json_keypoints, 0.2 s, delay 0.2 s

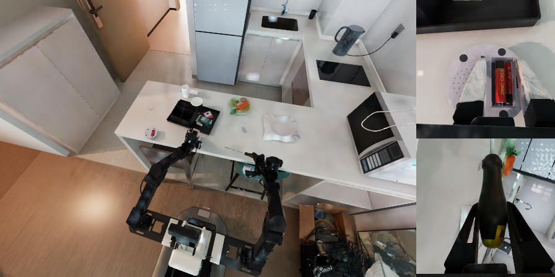R 507 -226 145, 77 45 -46, 33 33 88, 28. L 582 159 53, 84 -5 -54, -11 -99 -9, 31. Camera 26 -81 1023, 51 14 -85, 28 -96 0
{"right": {"points": [414.8, -280.6, 200.0, 498.9, -234.5, 124.0, 514.8, -218.4, 166.6]}, "left": {"points": [481.3, 164.4, 117.8, 579.5, 133.7, 51.1, 585.2, 183.8, 55.7]}}

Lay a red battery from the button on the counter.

{"right": {"points": [414.8, -280.6, 200.0, 503.6, -229.9, 136.5, 510.2, -223.2, 154.1]}, "left": {"points": [481.5, 164.9, 114.0, 580.5, 148.5, 47.2, 583.1, 170.9, 49.4]}}
